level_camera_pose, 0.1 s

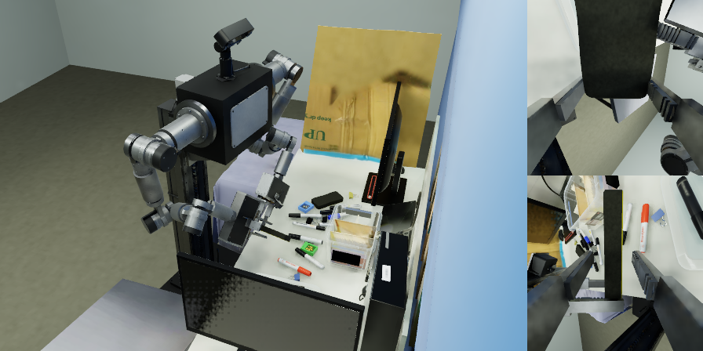R 8 1075 1252, 61 67 42, -37 71 -60, 40. L -17 1101 1302, -37 71 -60, -37 -70 -60, 57. Base. Camera 1285, 0 56 83, 100 0 0
R502769563561567542463571440040 L496775575463571440463430440057 B500500500

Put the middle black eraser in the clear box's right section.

R503769563561567542463571440040 L496775575463571441463430439017
